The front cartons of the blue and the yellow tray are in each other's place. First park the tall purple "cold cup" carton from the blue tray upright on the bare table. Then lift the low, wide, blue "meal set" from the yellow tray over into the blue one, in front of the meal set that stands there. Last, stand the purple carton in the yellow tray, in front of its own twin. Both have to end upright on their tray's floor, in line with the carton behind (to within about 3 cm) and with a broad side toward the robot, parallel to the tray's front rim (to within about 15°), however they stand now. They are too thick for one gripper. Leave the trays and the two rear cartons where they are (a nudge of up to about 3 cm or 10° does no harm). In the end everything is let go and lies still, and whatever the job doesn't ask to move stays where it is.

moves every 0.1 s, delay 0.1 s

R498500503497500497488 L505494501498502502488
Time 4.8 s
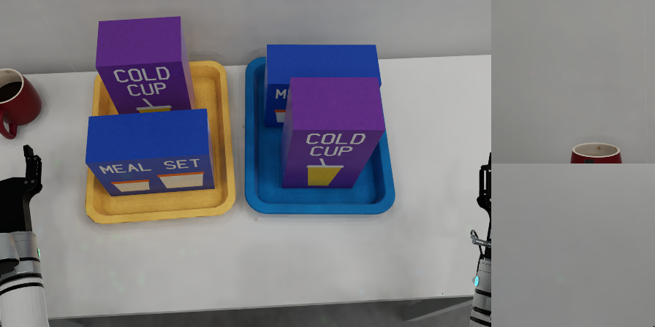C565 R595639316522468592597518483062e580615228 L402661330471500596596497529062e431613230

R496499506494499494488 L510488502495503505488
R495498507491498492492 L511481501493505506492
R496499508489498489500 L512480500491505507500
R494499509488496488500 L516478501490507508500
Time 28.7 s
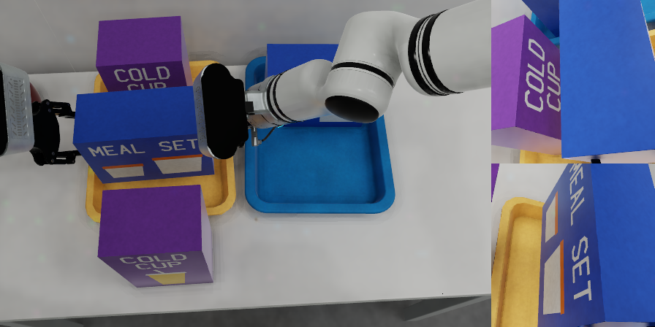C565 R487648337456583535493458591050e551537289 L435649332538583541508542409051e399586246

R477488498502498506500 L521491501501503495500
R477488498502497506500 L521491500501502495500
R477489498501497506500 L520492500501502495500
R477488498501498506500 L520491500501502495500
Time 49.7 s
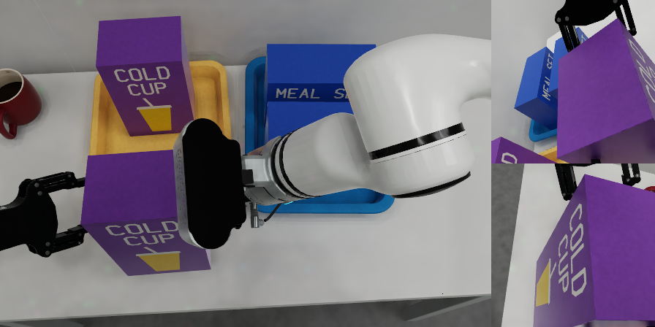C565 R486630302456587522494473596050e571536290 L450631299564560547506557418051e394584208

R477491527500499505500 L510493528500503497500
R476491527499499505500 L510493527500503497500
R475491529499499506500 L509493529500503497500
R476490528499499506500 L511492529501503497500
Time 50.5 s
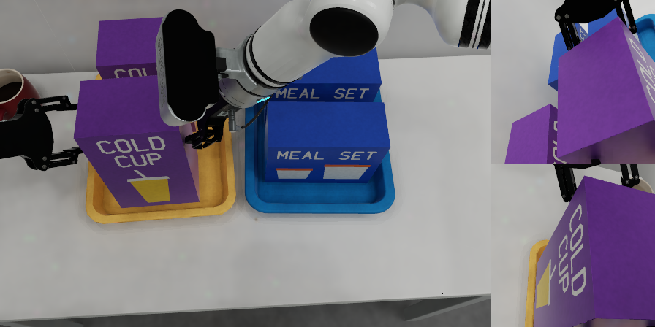C565 R480630328456587522494473596050e565544292 L444631326563560549507558419051e394584234

R478500520499499505500 L515499521500504496500
R479497513500499505500 L516496514500503497500
R479505502499500505500 L518503505500504497500
R479509502499499505500 L517509504500504496500
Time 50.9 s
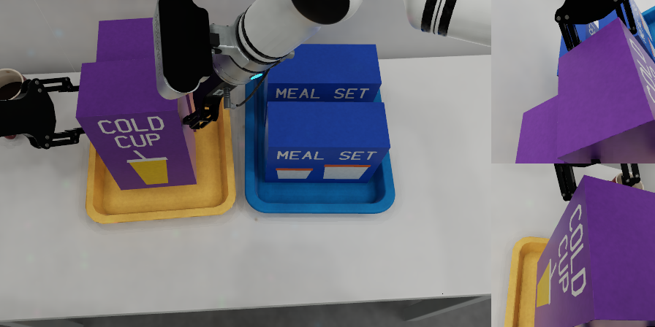C565 R479632336456587522494473596050e561549293 L442633334563560548507558419051e396584241

R480509502499499505500 L518508504500503496500
R479505498499499506500 L518505500500503496500
R479503495499500506500 L518504498500504496500
R479502495499500506500 L518503498500504496500
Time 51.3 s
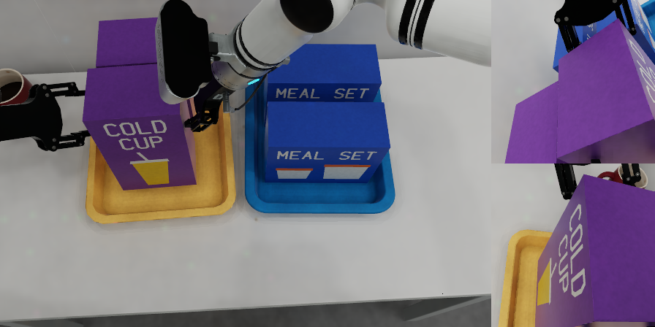C565 R479639338457587521494473596050e558553293 L442639335563560548507558419051e399586244

R480501496500499506500 L519500497500504496500
R481499496500499505500 L520497497500504496500
R481498496500499505500 L519496497500504496500
R480497496500499505500 L518497497500503496500
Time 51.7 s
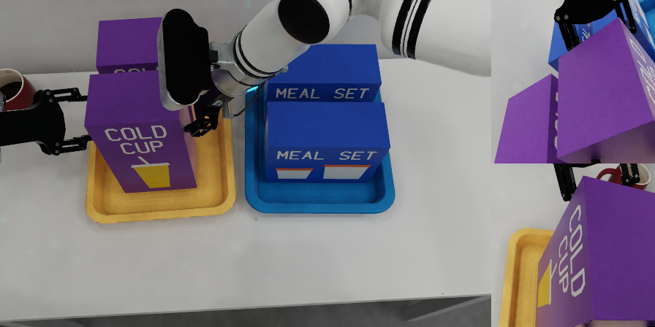C565 R478642338456587521494474596050e558556293 L442642336563561548506558419051e400587245

R481498495500499506500 L518497497500503496500
R481499495500499506500 L518498497500503496500
R480496495500499506500 L518496497500503496500
R481493496500499505500 L517493498501503496500
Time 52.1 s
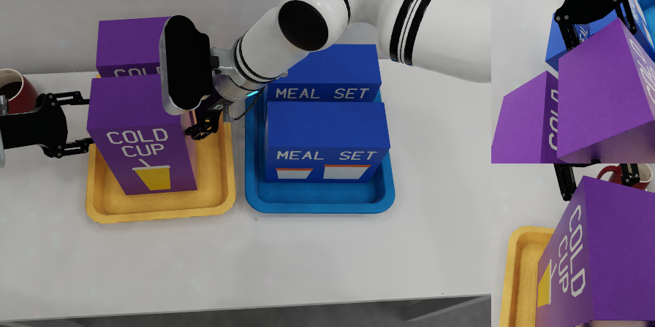C565 R479644338456587521494474596050e558557292 L442645335563561548506558418051e401588245

R481492496500499505500 L517492498501504496500
R481492496500499505500 L517492497500503496500
R481492496500499505500 L517491497500503496500
R481491496500499505500 L517491498501504496500
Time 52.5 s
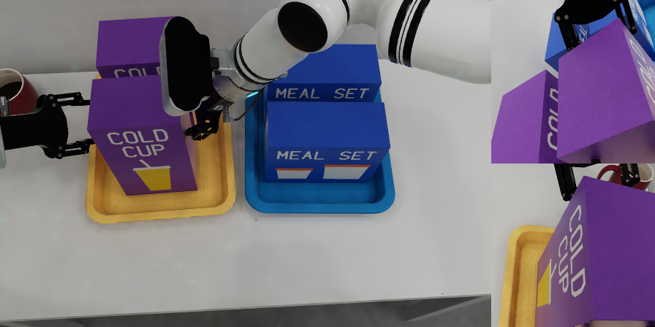C565 R479644338456587521494474596050e558557292 L442645336563561548507557418051e401588245

R481491495500499505500 L517491498501504496500
R481491495500499505500 L517491497500503496500
R481491495500499505500 L517491497500503496500
R481491496500499505500 L517491498501503496500
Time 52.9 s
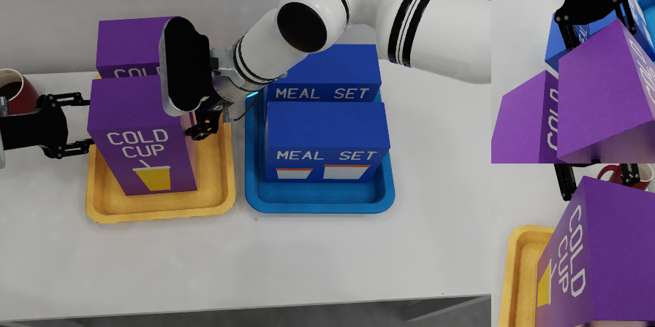C565 R478644338456587521494474596050e558557292 L442645335564561548506558418051e401588246

R481491496500499506500 L517491498501503496500
R481491496500499506500 L517491498501503496500
R481491496500499505500 L517491498500503496500
R481491496500499505500 L517490498500503496500
R481491496500499505500 L517490498501503496500
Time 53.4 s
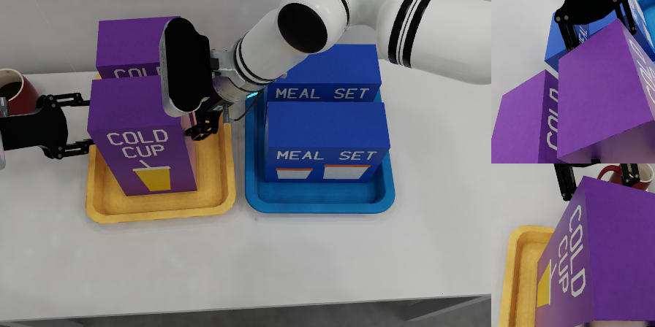C565 R478644338456587521494473596050e558557292 L442645335564560548507557418051e401588245

R481491496500500505500 L517491498501503496500
R481491495500500505500 L517491498501504496500
R481491496500499505500 L517491498500503496500
R482491497500499505500 L518490498500503496500
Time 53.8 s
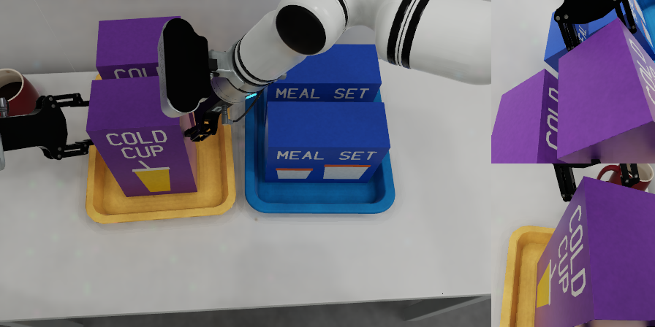C565 R478644338456587521494474596050e558557292 L442645335564561548507558418051e401588245

R482491497500499506500 L518489498501503496500
R481491495499499506500 L517490498501504497500
R481491495499500506500 L517491498501503497500
R481491495499500505500 L517491498501503496500
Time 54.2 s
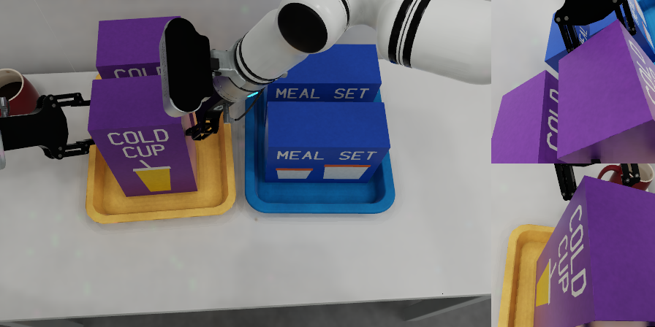C565 R479644338456587521494473596050e558557292 L442645335564560548507558418051e401588245

R481491495500499505500 L517491497500503496500
R481491496500499505500 L517490497500503496500
R481491495500499505500 L517491497500504496500
R481491496500499506500 L517490498501504496500
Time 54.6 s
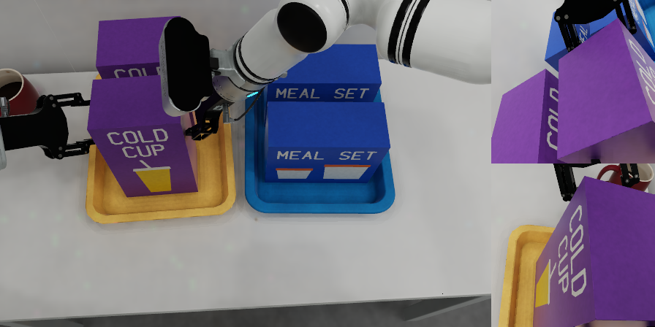C565 R478644338456587521494473596050e558557292 L442645335563561548507557418051e401588245

R481491496500499506500 L517490498501504496500
R481491496500499505500 L517490498501503496500
R481491496500499505500 L517490498500503496500
R481491496500499505500 L517491498500503496500
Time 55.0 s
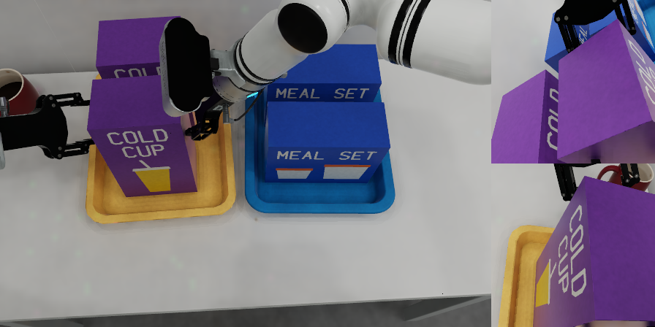C565 R478644338456587521494473596050e558557292 L442645335564560548507558419051e401588245

R481491495500499505500 L517491498501503496500
R481491495499500505500 L517491498501503497500
R486496496499500504500 L513496498500503497500
R490502497500500503500 L509501498500502498500
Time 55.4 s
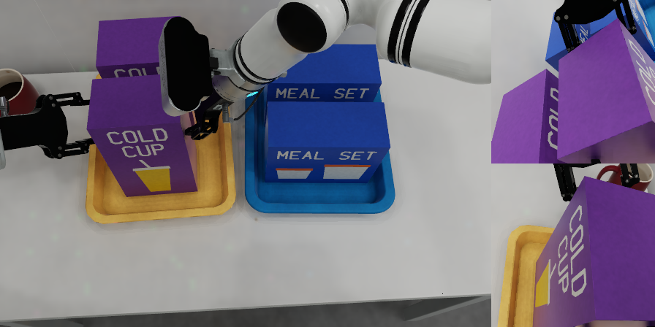C565 R478644338456587521494473596050e558557292 L442645336564560548507558419051e401588245

R497504498500500502500 L504503498500501499500
R503504499500500500500 L498504499500500501500
R515496497500500500512 L485497496499500501512
R527489496500500500512 L472490494500500500512
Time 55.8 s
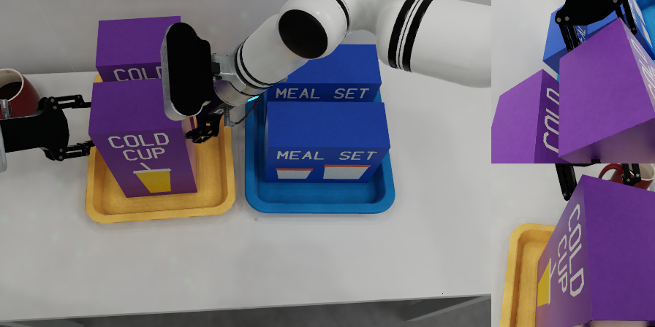C565 R479645337456587521494474596052e559557292 L441646335564560547506558418053e401588245

R532480494500501500508 L468479488500499500508
R528473488 L474473482
R521469481 L480469476
R518468479 L483469473
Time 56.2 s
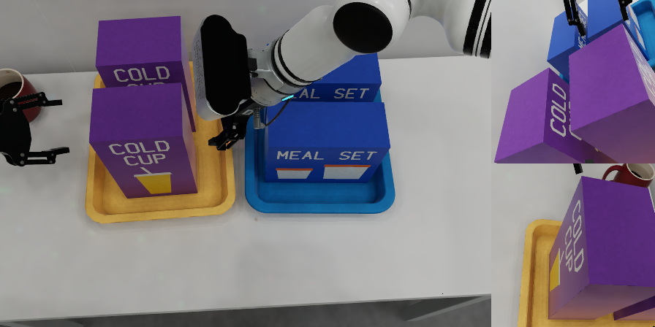C565 R489637331455587520494475597062e571549292 L432637329564560548507557418062e396583240

R511471482 L489475474
R508476486 L492480478
R505487493 L496489488
R502495499 L497497496
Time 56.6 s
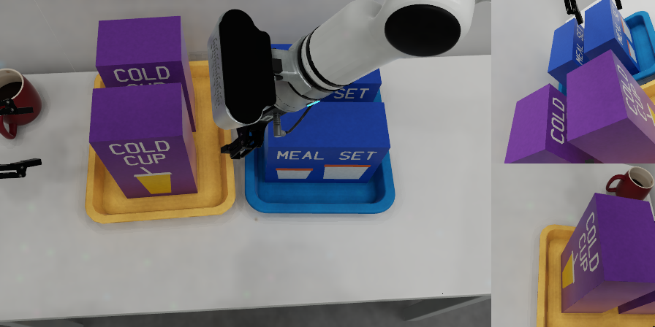C565 R493627324456587520494475597062e578540290 L428628320564560548507557418062e391580231

hold
hold
hold
hold
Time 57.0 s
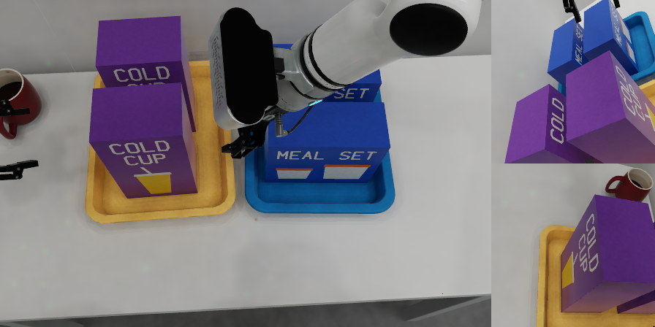C565 R493627324456587521494474596062e578539290 L428627319564560548507557418062e391579230

hold
hold
hold
hold
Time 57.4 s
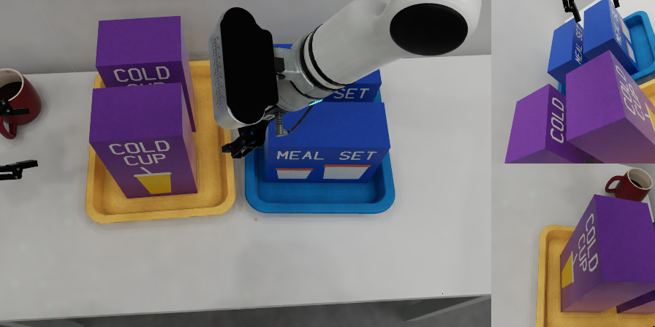C565 R493627324456587521494474596062e578539290 L428627319564560548507557418062e391579230

hold
hold
hold
hold
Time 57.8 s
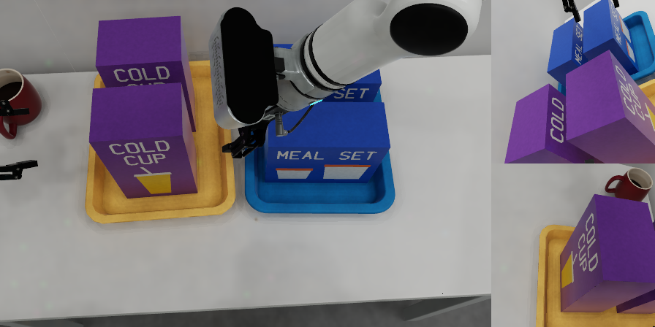C565 R493627324456587521494474596062e578539290 L428627319564560548507557418062e391579230

done
